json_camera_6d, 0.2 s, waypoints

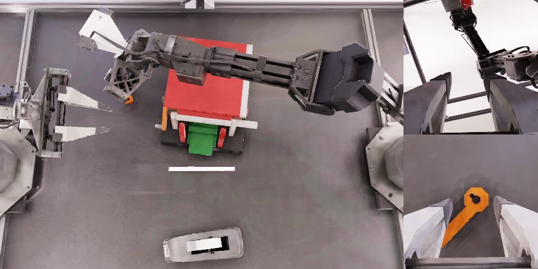R -178 -139 808, -51 6 86, 39 -88 29, 38. L -172 -27 637, 96 8 25, 7 -100 4, 28. Camera 798, 1 -30 -96
{"right": {"position": [-0.178, -0.139, 0.808], "rotation": [-0.766, -0.480, -0.428, 0.387, -0.876, 0.289], "gripper": 0.038}, "left": {"position": [-0.172, -0.027, 0.637], "rotation": [-0.253, 0.022, 0.967, 0.073, -0.996, 0.042], "gripper": 0.028}}

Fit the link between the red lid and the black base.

{"right": {"position": [-0.186, -0.150, 0.812], "rotation": [-0.748, -0.484, -0.453, 0.395, -0.874, 0.282], "gripper": 0.038}, "left": {"position": [-0.171, -0.030, 0.635], "rotation": [-0.248, 0.025, 0.969, 0.062, -0.997, 0.041], "gripper": 0.029}}
